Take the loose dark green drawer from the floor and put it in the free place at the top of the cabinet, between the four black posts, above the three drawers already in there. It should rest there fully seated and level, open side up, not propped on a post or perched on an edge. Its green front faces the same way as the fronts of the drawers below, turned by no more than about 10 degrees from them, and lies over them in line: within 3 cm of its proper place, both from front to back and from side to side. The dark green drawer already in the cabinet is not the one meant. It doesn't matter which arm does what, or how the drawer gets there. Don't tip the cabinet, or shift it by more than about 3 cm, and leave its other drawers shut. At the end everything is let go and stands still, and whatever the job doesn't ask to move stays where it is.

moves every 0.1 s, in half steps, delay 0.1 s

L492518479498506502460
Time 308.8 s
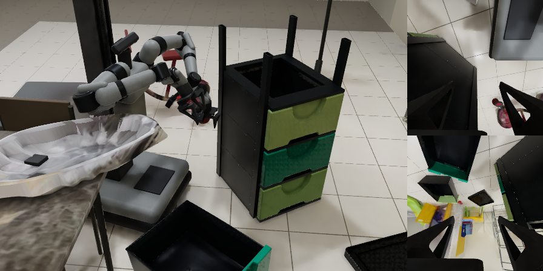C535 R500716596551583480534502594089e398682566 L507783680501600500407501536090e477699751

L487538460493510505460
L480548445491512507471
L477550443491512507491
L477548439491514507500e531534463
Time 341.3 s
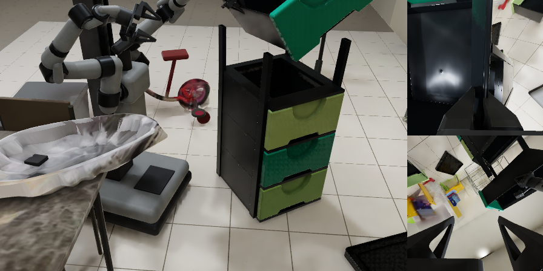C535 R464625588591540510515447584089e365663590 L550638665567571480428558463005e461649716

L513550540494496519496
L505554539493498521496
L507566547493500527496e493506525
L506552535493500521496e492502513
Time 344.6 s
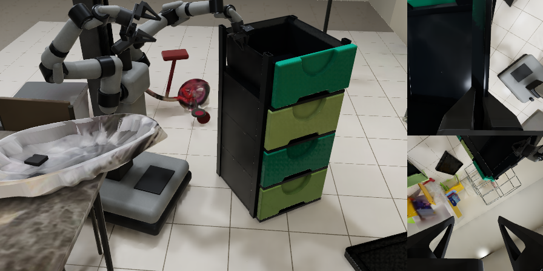C535 R464625588591540510515447584089e365663590 L552688690529593476412516456005e463659735

L492518499499500508496
L494514497
L498508500
L498504498
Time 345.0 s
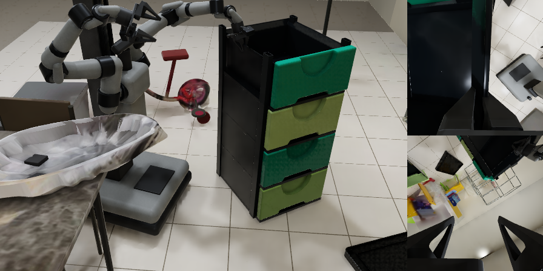C535 R464625588591540510515447584089e365663590 L551689690527593475411514456005e463659735

L498504500
L498504498
L498504500
L498502500500500502540
L498500500500500502540
L498496498500500500532
L498490498498500500511
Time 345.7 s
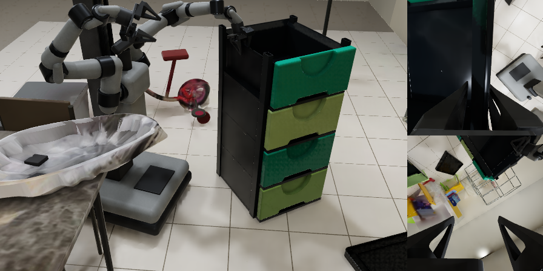C535 R464625588591540510515447584089e365663590 L551690690526593476411513456044e463659735

L494474499
L494458501
L490428503
L485408504
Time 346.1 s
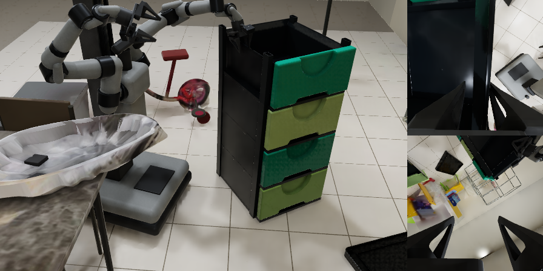C535 R464625588591540510515447584089e365663590 L550684692525594476412512454045e462657733

L483398504
L484400502
L490442497
L493480491e490488481
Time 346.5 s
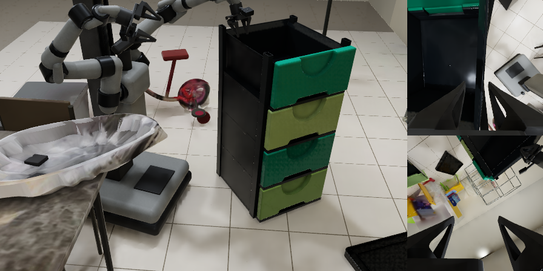C535 R464625588591540510515447584089e365663590 L548666694527593475412513454045e460653728

L495498491e493494487
L499494494
L499490494
L499492494
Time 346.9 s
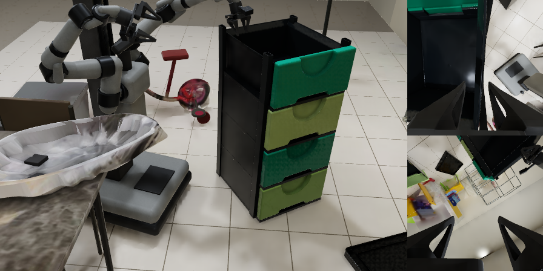C535 R464625588591540510515447584089e365663590 L548668694525594476412512455045e459652726

L498494496
L500494498
L500496498
hold
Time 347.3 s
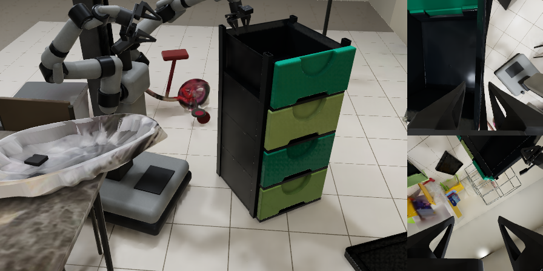C535 R464625588591540510515447584089e365663590 L548667694526594476412512455045e459652726

hold
hold
hold
hold
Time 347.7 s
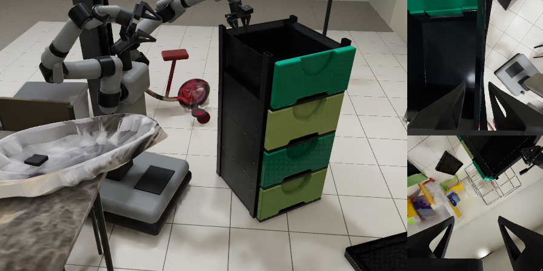C535 R464625588591540510515447584089e365663590 L548667693526594476412512455045e459652726

hold
hold
hold
hold
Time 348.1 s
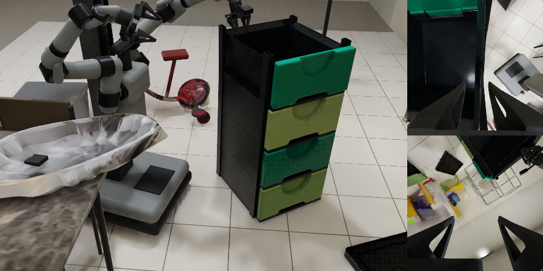C535 R464625588591540510515447584089e365663590 L548667693525594476411512455045e459652726

hold
hold
hold
hold
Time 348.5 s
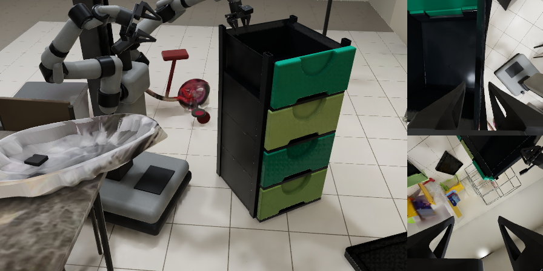C535 R464625588591540510515447584089e365663590 L548667693525594476411512455045e459652726

done
